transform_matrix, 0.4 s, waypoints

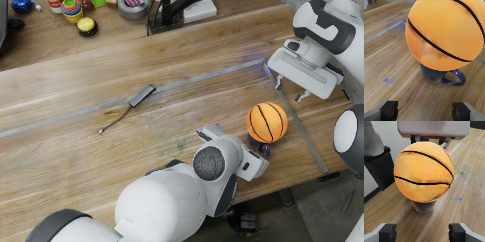R 527 -458 185, -36 55 -76, 83 56 1, 53. L 424 -255 152, 32 -51 -80, -82 -57 3, 54. Camera 148 8 1014, 42 -14 -90, -31 -95 0
right matrix: -0.427 0.830 -0.359 0.527 0.625 0.558 0.546 -0.458 0.654 0.009 -0.757 0.185; gripper: 0.053
left matrix: 0.473 -0.820 0.323 0.424 -0.645 -0.572 -0.507 -0.255 0.600 0.032 -0.799 0.152; gripper: 0.054

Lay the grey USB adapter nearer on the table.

right matrix: -0.414 0.841 -0.349 0.541 0.644 0.541 0.541 -0.481 0.643 -0.001 -0.765 0.203; gripper: 0.055
left matrix: 0.408 -0.869 0.278 0.499 -0.719 -0.494 -0.489 -0.159 0.562 -0.001 -0.827 0.157; gripper: 0.056
